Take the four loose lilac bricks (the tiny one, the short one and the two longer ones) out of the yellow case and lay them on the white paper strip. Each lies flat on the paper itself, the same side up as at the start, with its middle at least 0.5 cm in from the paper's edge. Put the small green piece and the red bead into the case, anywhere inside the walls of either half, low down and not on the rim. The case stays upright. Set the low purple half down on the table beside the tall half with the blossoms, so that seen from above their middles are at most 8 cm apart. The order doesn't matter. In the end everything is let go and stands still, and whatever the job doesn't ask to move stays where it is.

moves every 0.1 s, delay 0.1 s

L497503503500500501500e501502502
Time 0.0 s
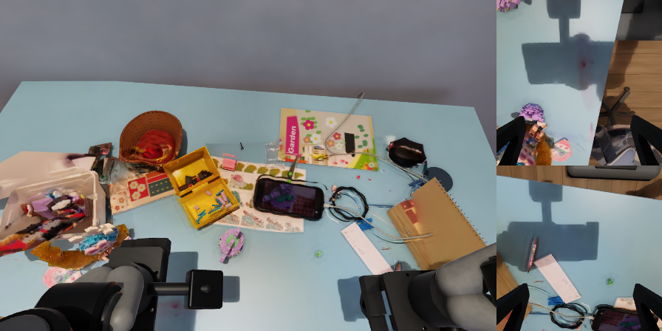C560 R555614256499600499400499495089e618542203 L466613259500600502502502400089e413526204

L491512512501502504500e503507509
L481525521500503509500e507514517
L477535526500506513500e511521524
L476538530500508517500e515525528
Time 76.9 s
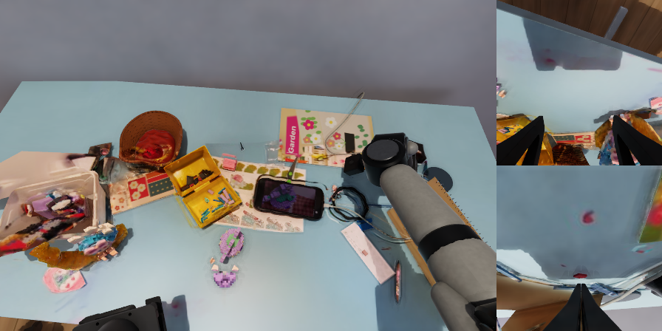C560 R593645319550586488529496596000e561564244 L458625254491594533404500473058e417513197

R502499501500500499505
R500499501500500500505
R498502497499500501505
R499501499499500500505
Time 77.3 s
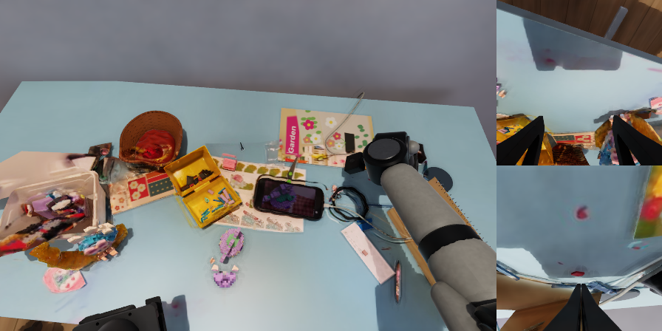C560 R593645320550586488530496595000e561564244 L458625254491594533404500473058e417513197

R504498501501500499505
R499500501500500501505e500498501
R500500500500500499505
R499499501500500500505
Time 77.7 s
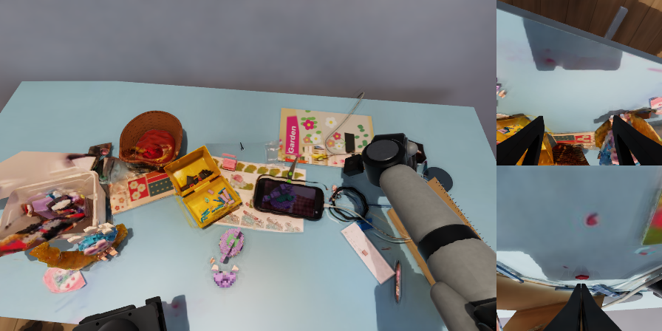C560 R593645320550586488530496595000e561563244 L458625254491594533404500473058e417513197

R498501500500500500505
R500501499500501500505
R500501499500500500505
R500500500500500501505
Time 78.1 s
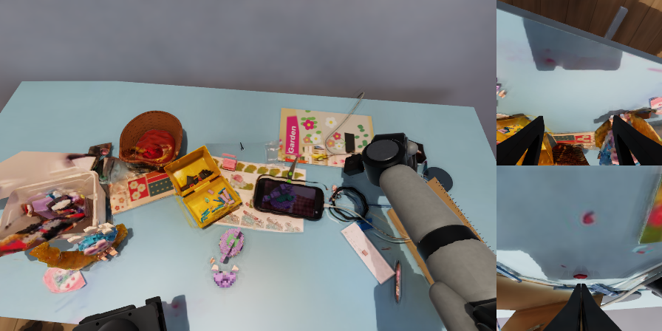C560 R593645319550586488529496595000e561564244 L458625254491594533404500473058e417513197

R501499500500500500505
R501498502501500499505
R501499501500500499505
R500500500500500500505
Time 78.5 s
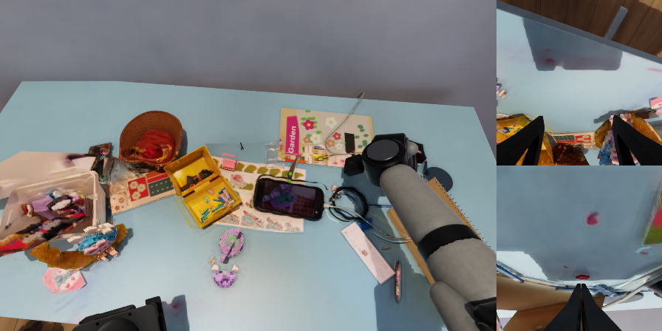C560 R593645320551585488530496595000e561563244 L458625254491594533404500473058e417513197

R498502499500500501505
R501501498499500500505
R501499501500500500505
R500500500500500500505
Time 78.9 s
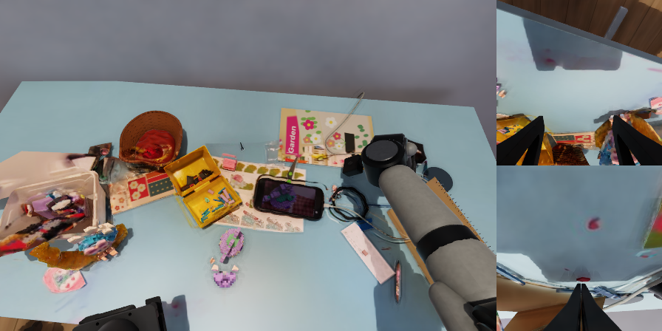C560 R593645319550586488529496595000e561564244 L458625254491594533404500473058e417513197

R499500500500500500505
R500500499500500500505
R500500500500500500505
R502499501500500500505
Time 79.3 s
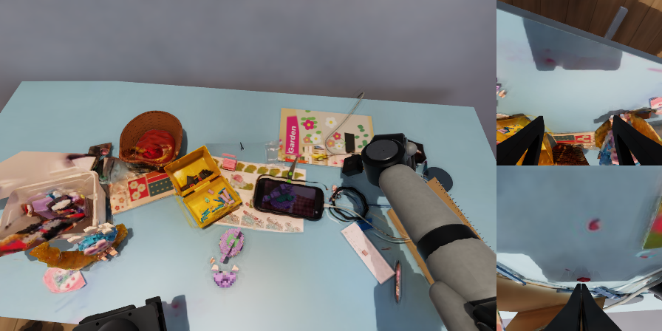C560 R592645319550586488529496596000e561563244 L458625254491594533404500473058e417513197

R501500501500500500505
R500501498499500500505
R499502498500500501505
R500500499500500500505
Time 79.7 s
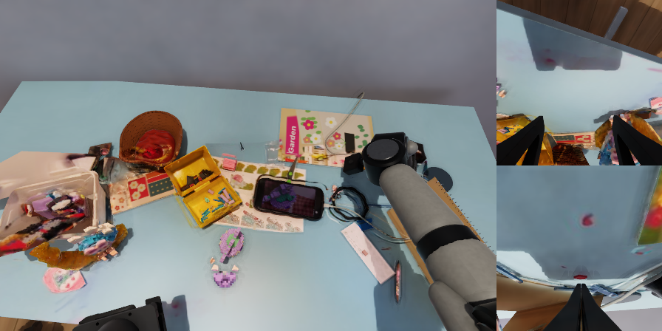C560 R592646319549586488530496595000e561564244 L458625254491594533404500473058e417513197

R504496502501500499505e502502499
R502498502501500500505
R501501499500501500505
R498501499499500500505
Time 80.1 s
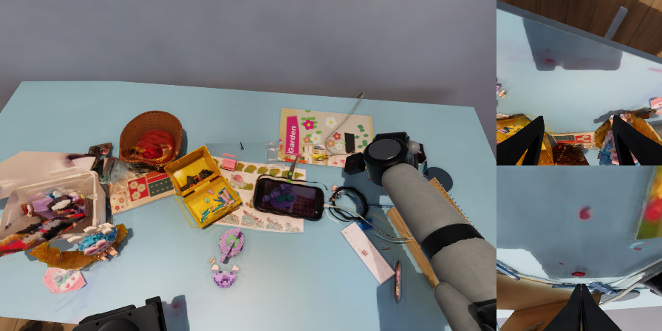C560 R593645320550586489529495596000e561563244 L458625254491594533404500473058e417513197

R496502499499500501505
R496501500500500501505
R497501501500499500505
R501499501500499499505
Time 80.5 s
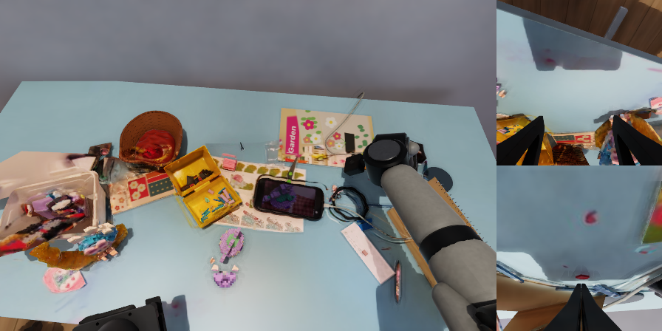C560 R593645319550586488530496595000e561564244 L458625254491594533404500473058e417513197

R501499501500500500505
R501500500500500500505
R500500499500500500505
R500500499500500500505
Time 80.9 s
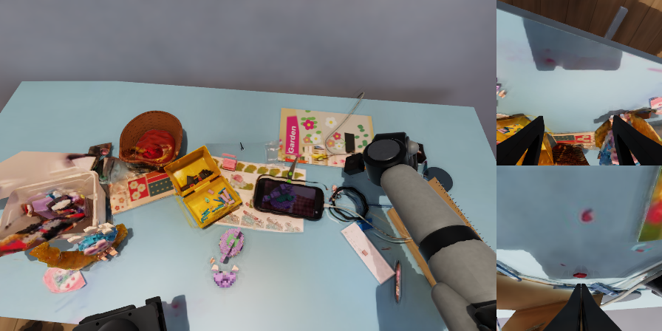C560 R593645320550586488529496596000e561564244 L458625254491594533404500473058e417513197

R503499500500501499505
R504499501501501499505
R497502499500500501505e499497501
R496502499499499501505e498496502
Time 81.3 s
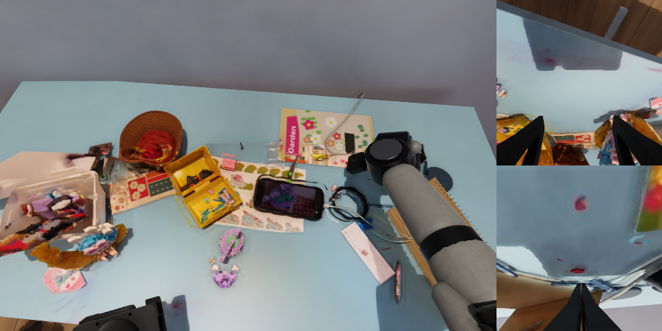C560 R593645319550586488530496595000e562564244 L458625254491594533404500473058e417513197

R503498501500500499505
R502497503501500499505
R497501501500500501505
R498502499500500501505
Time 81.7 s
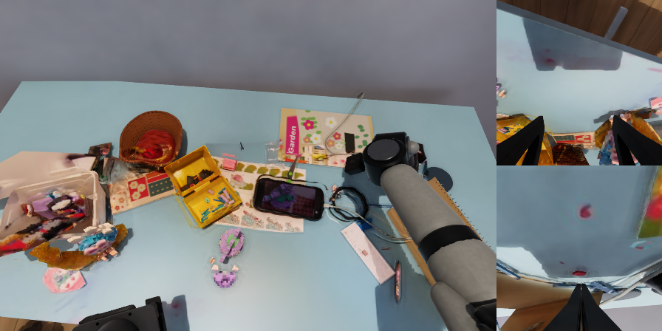C560 R594645320551585488530495595000e561564244 L458625254491594533404500473058e417513197

R500504498500500500505
R505504498500500499505
R504504500500500500505
R502505500500500500505
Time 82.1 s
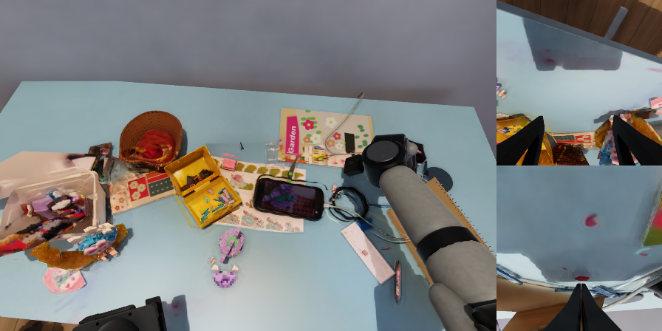C560 R594646319551585488530495595000e561565244 L458625254491594533404500473058e417513197

R498505499500500501505
R495505499499500501505
R496502500500500501505
R493502499500500502505
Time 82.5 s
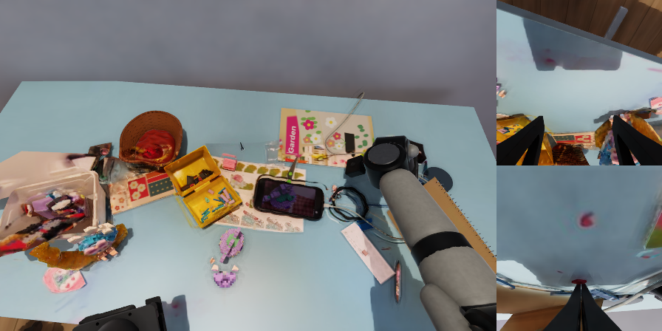C560 R595647320551585489529495595000e560567243 L458625254491594533404500473058e417513197

R491501500499500502505
R493501500499500501505e492492505
R489502499499500502505e492489506
R482502501500498503505
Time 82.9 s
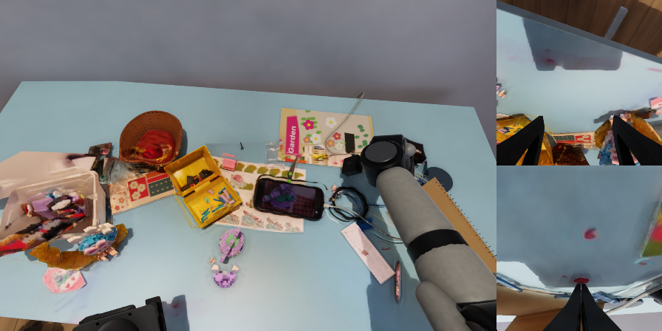C560 R592647320549586488530496595000e559566244 L458625254491594533404500473058e417513197

R487501503501499502505
R489500502500500502505e496499501
R488502500499500503505
R489502499499500502505
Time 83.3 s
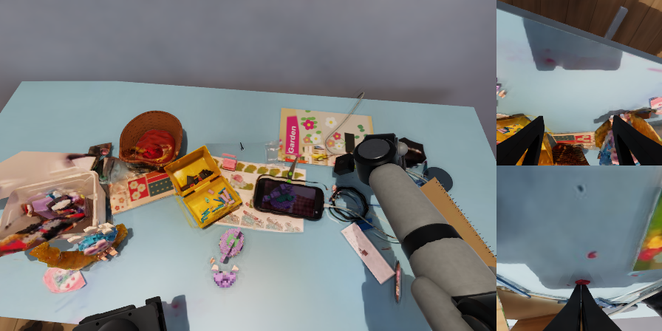C560 R587647321547588490528496596000e557564245 L458625254491594533404500473058e417513197

R489502499499499502505
R489502499499500502505
R489502500500500503505
R488502500500499502505e497497501
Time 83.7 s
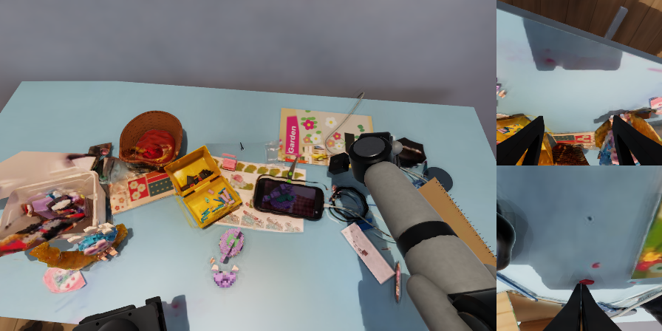C560 R584647321545589490527497596000e555563245 L458625254491594533404500473058e417513197

R489502499499499502505
R493501500499500501505
R496501499500501502505
R497502498500501501505e497496502
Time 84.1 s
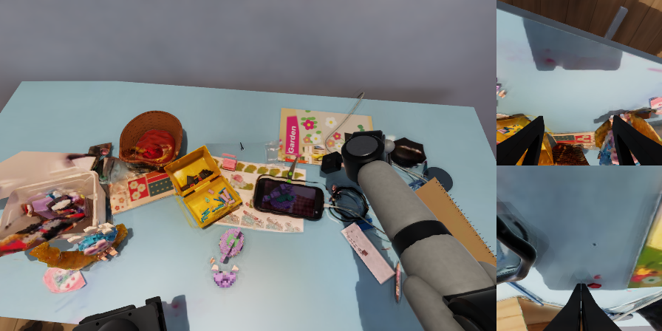C560 R579647322543590490526498597000e555562246 L458625254491594533404500473058e417513197

R499498498499501500505
R497495499500500501505
R498491499500496504524e494463510
R499484502501493506524
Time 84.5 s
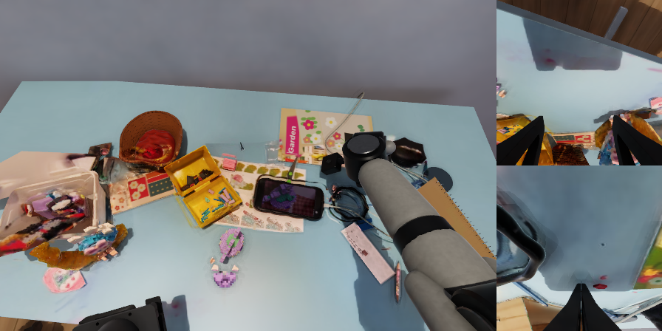C560 R579647321542590489526499596000e554559247 L458625254491594533404500473058e417513197

R497480505501492506513
R497486506501495503500
R498495503
R499502500
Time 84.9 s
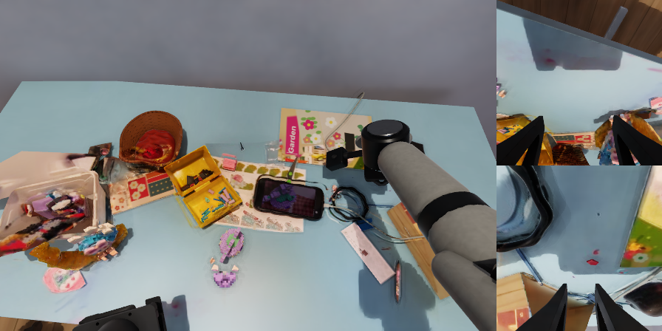C560 R579641322538592493517500598023e552545250 L458625254491594533404500473058e417513197

R499502499
R499502499
hold
hold
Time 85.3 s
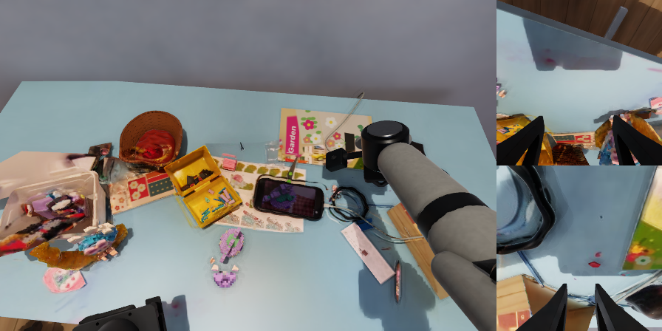C560 R579641321538592493517500598023e553545250 L458625254491594533404500473058e417513197

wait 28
R503499503501500501500e502501500
R513495512503498502500e509504499
R525489523505494502500e519508497
R533484529506490502500e529512495
R530484528505485503500e535515492
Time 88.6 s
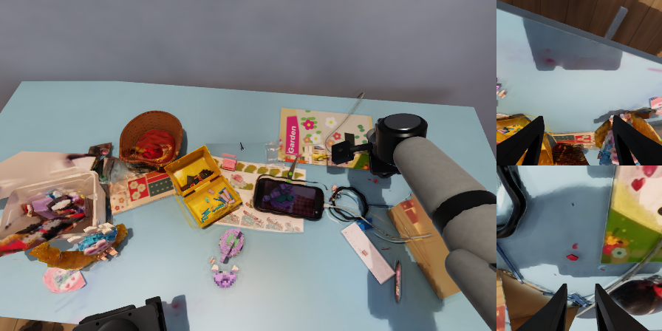C560 R583639328533594500511496599023e557547249 L458625254491594533404500473058e417513197

R522489519502480505500e539515489
R511496505499477505500e540514486
R498504491496474504500e539512483
R489511479493474504500e535511482
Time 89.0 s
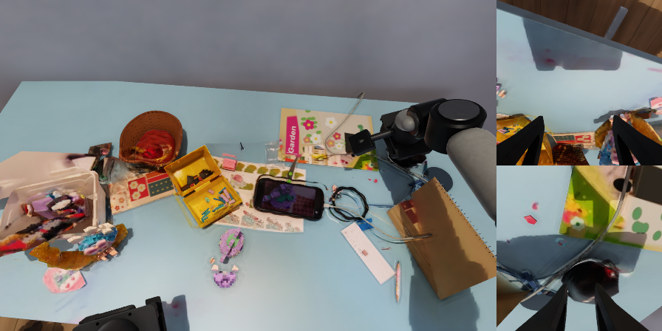C560 R586635336522597513479492597023e572552245 L458625254491594533404500473058e417513197

R486514472491477505500e529509484
R489515469491482504500e522506486
R494511477494489501500e515503491
R500505489497496499500e507501496
